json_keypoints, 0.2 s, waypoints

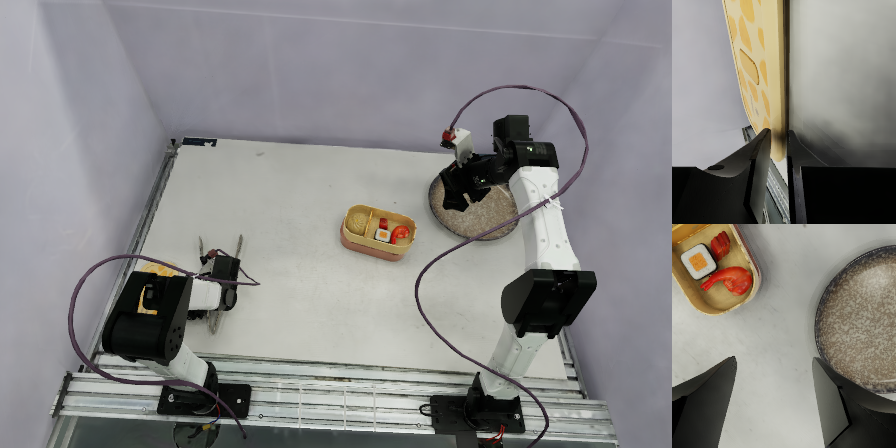R 435 -239 233, 40 46 -80, 75 -66 0, 61. L 202 441 16, 20 85 -49, -2 -49 -87, 13. Camera -123 32 950, 54 0 -84, 5 -100 3
{"right": {"points": [387.5, -294.1, 328.5, 405.0, -212.6, 233.2, 465.6, -265.8, 232.9]}, "left": {"points": [178.3, 338.8, 74.4, 202.2, 432.5, 1.4, 202.7, 449.1, 30.5]}}

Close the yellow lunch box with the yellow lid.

{"right": {"points": [387.7, -294.1, 328.3, 404.6, -212.4, 233.0, 465.8, -266.0, 232.6]}, "left": {"points": [179.9, 338.8, 75.4, 204.6, 431.3, 1.0, 204.9, 448.7, 30.7]}}
